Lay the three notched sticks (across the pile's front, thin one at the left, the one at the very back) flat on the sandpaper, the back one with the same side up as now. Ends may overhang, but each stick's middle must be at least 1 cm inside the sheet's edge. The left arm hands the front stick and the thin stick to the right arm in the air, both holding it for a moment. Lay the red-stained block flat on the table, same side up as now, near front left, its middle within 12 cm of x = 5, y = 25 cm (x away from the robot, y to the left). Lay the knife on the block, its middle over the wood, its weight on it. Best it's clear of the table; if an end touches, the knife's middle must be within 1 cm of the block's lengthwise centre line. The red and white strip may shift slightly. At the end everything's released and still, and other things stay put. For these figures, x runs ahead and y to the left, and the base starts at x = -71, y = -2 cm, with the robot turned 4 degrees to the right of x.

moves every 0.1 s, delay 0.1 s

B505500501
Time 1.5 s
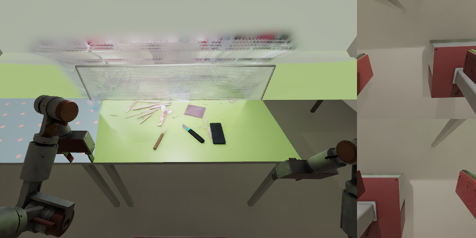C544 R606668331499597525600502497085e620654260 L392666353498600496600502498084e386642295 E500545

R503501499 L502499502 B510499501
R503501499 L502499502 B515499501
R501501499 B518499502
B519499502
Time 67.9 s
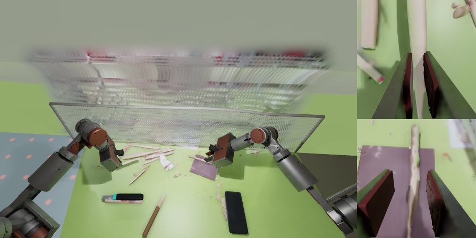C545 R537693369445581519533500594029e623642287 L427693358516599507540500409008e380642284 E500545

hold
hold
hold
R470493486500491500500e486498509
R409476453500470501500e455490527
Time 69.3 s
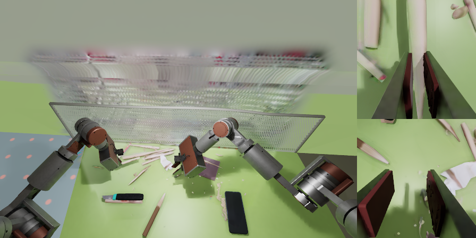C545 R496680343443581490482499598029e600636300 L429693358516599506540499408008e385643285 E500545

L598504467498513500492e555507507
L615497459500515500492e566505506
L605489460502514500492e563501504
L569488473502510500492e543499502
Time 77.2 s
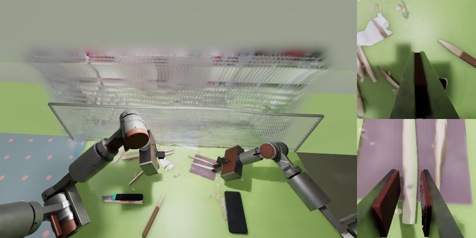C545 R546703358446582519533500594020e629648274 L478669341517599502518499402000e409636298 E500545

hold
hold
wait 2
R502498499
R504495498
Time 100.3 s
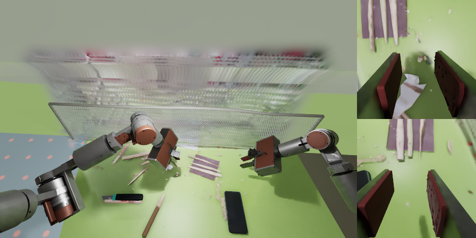C545 R573675351446582520534500594030e648642267 L497675350539592501467516407029e404629306 E500545

hold
hold
hold
hold
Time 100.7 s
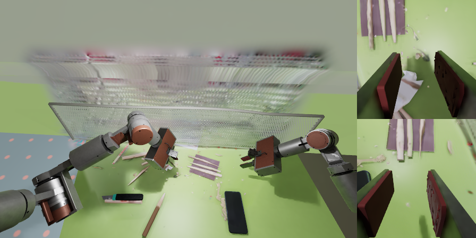C545 R573675351446582520534500594030e648642267 L496675350539592501467516407029e402629305 E500545

hold
hold
hold
hold
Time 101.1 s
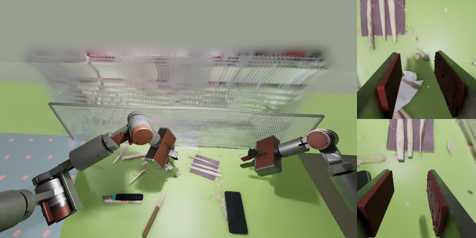C545 R573675351446582520534500594030e648642267 L496675350539592501467516407029e402629305 E500545

hold
hold
hold
hold
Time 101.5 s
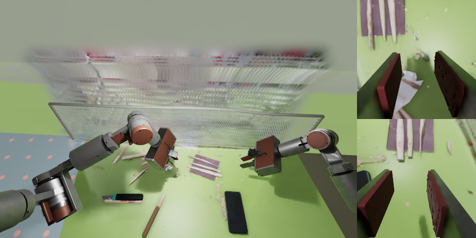C545 R573675351446582520534500594030e648642267 L496675350539592501467516407029e402629305 E500545

hold
hold
hold
hold
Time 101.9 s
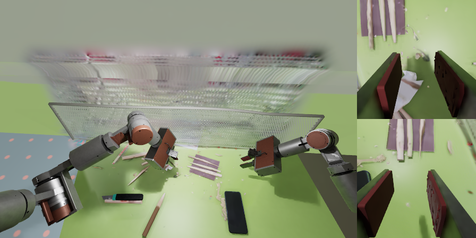C545 R573675351446582520534500594030e648642267 L496675350539592501467516407029e402629305 E500545

done
